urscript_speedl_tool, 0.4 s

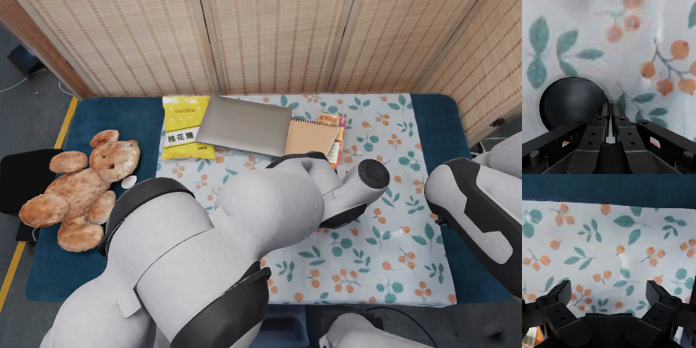R 423 694 190, -1 100 0, 5 0 -100, 85. L 220 870 211, 0 100 -1, 100 1 4, 4. Camera 896, -1 93 36, 100 2 0

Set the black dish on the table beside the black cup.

speedl(in_tool([0.000, 0.000, 0.000, 0.00, 0.00, 0.00]), a=5) # right
rq_move(0) # right
speedl(in_tool([0.001, 0.000, 0.000, 0.00, -0.01, 0.00]), a=5) # left
rq_move(190) # left
